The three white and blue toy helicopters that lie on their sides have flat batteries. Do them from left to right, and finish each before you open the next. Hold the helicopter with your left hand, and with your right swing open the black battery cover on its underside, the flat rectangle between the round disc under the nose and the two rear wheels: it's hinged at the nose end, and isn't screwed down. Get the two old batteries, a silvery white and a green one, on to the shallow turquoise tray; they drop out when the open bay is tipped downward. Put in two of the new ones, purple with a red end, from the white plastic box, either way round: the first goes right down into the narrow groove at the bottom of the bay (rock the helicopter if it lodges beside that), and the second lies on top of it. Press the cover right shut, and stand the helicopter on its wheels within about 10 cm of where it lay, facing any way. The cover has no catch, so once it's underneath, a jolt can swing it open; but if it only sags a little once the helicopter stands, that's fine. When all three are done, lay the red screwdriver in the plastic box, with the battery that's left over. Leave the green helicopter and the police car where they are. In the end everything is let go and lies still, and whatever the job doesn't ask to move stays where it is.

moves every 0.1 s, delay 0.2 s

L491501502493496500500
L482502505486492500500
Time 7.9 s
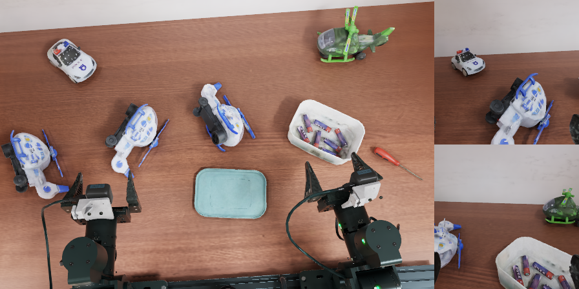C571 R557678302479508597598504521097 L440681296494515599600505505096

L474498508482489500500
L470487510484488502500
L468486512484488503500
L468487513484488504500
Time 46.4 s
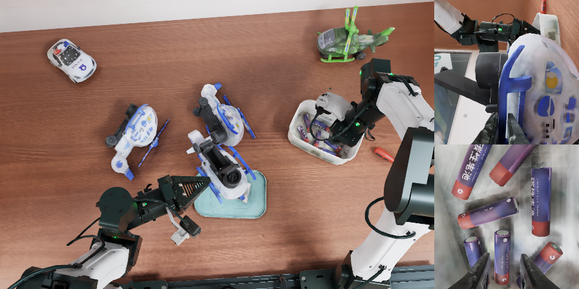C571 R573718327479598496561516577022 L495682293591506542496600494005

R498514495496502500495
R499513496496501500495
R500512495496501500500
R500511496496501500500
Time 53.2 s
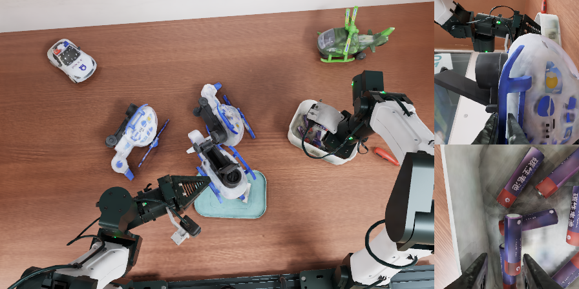C571 R568718321475597498555516582025 L495682293591506542496600494005

R494502510501499504500
R495498508502500502495
R497496508502500501495
R497496507502500501493
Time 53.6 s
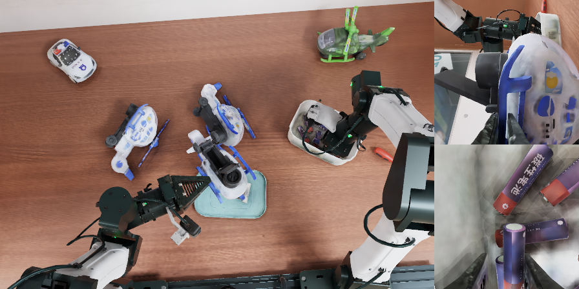C571 R567720322472596495554520582024 L495682293591506542496600494005

R497496507502500501495
R497496507
R497496507
R498496507
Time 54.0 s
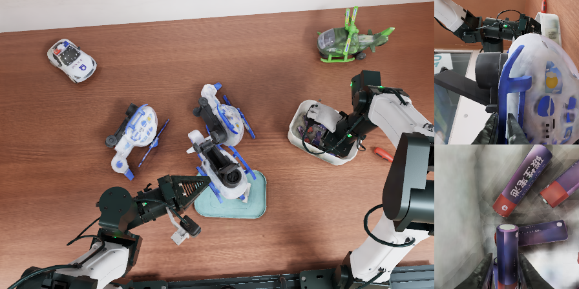C571 R567720322471596495554520582017 L495682293591506542496600494005

R498496506
R499497504
R499498502
R500499501500500500495
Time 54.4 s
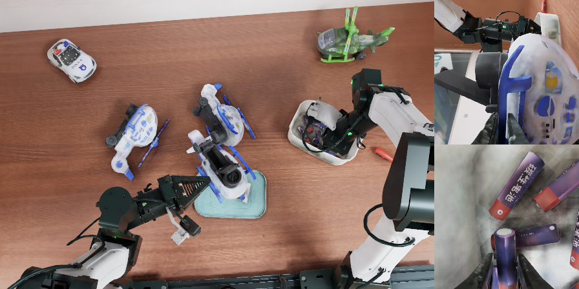C571 R567719324471596497554519582017 L495682293591506542496600494005

R500500500500500500495
R500500499500500500494
R500500499500500500494
R500500499500500500495
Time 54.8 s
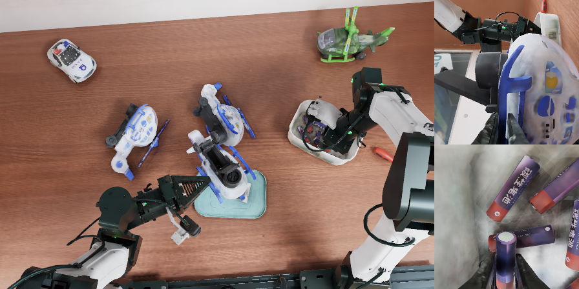C571 R567719324471596497554519582013 L495682293591506542496600494005

R500500499499500500495
R500485503502500500506
R501471509504500499500
R499457509505500499500
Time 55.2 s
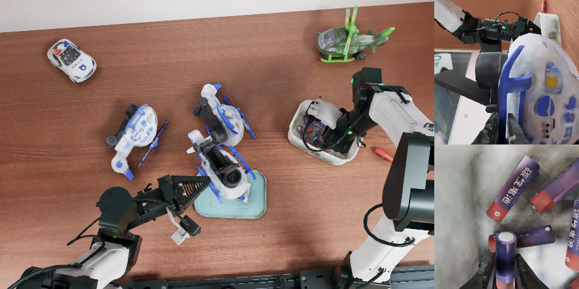C571 R567718324471596497554519582013 L495682293591506542496600494005

R497448509506501499500
R483445506506503499500
R468446504506505500500
R452449501505508500500
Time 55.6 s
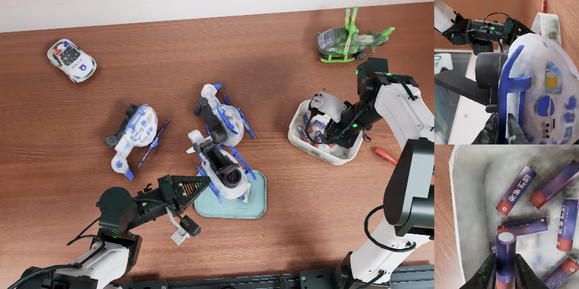C571 R566707325471596497554519582013 L495682293591506542496600494005

R444449499504511501500
R441450497504514501500
R441451495504516501500
R450457494504516501500
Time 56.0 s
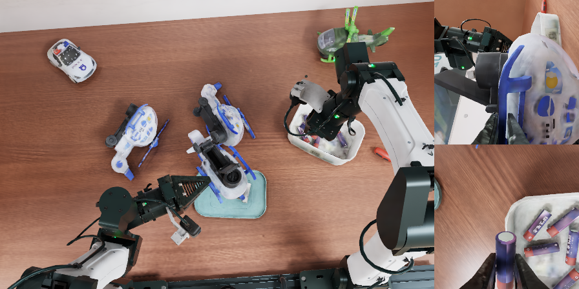C571 R545692325471596502558516580013 L495682293591506542496600494005

R459463495504516500500
R467467495504515499500
R478473497504512499500
R478473497505511499500
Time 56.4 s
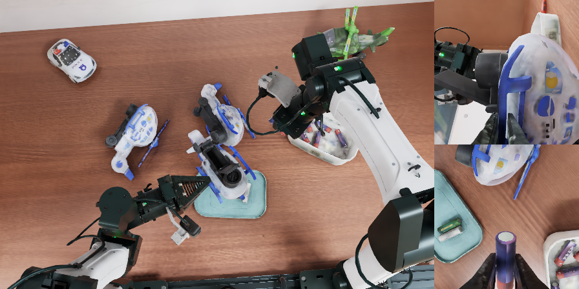C571 R528683323469595507565516574013 L495682293591506542496600494005

R475472496505511499500
R468469494506510500500
R477473496505509500500
R479477491505510500500
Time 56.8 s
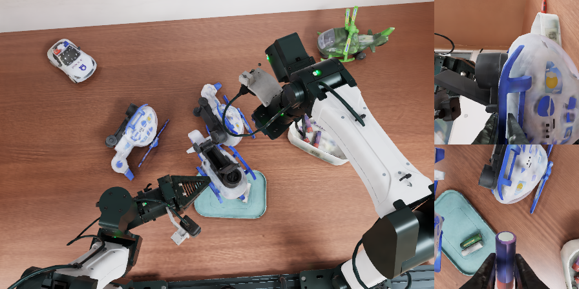C571 R519678321469595510569515570013 L495682293591506542496600494005

R477480487505510499500
R470479482505510499500
R478478488506509500500
R484481487507509501500
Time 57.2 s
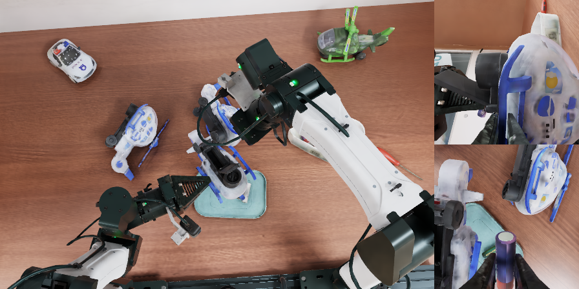C571 R509675316470595511573515567013 L495682293591506542496600494005

R488485486507509501500
R488487483507508500500
R493493483504507499500
R498497488503507498500
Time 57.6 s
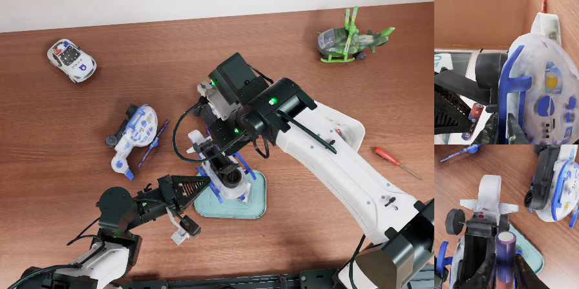C571 R500671311469594516575515564013 L495682293591506542496600494005

R502501493504506498500
R503502495504505499500
R504503495504504499500
R504502495504504499500
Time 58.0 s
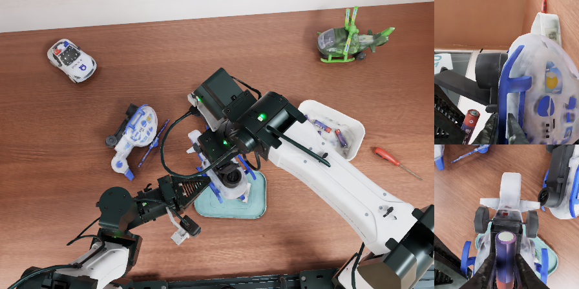C571 R497673307470594517578514561013 L495682293591506542496600494005

R504501495504503499500
R504501495504503499500
R505500496504503499500
R506498497504502499500
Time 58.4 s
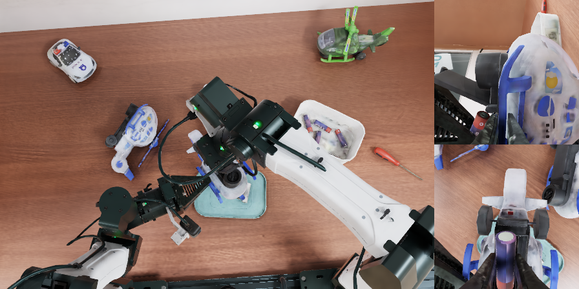C571 R496676306470594517579514560013 L495682293591506542496600494005

R506496498504502499500
R506494499505502499500
R506494500505502499500
R507494500504502499500
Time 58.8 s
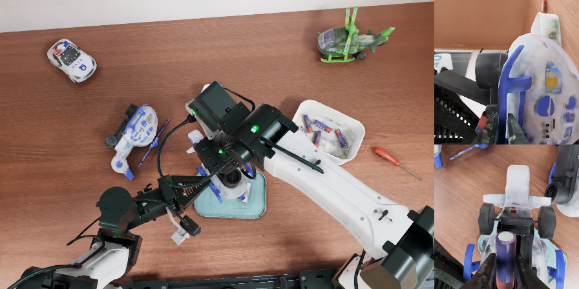C571 R496676305470594517579514560013 L495682293591506542496600494005

R507495500504502499500
R506495500503501499500
R504497500
hold
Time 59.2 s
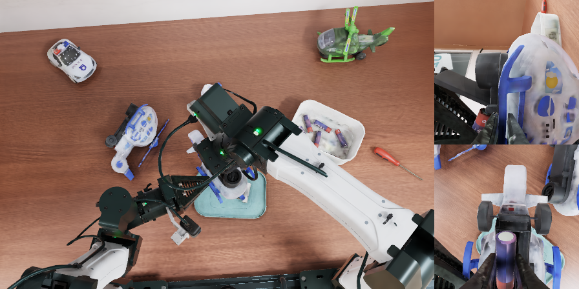C571 R497675305471593520580512559013 L495682293591506542496600494005

hold
hold
hold
hold
